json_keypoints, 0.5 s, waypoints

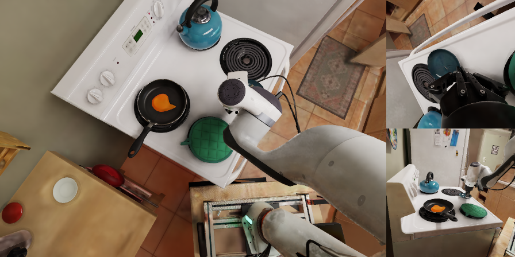R 494 73 25, 25 -34 -91, -55 72 -42, 7. Camera 225 300 749, 22 -2 -97, -6 -100 1
{"arm": {"points": [463.9, 113.3, 134.3, 501.4, 63.0, 31.1, 486.2, 82.8, 19.6]}}

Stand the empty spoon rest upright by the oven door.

{"arm": {"points": [467.7, 110.3, 136.1, 503.9, 63.2, 31.4, 492.9, 77.6, 23.0]}}
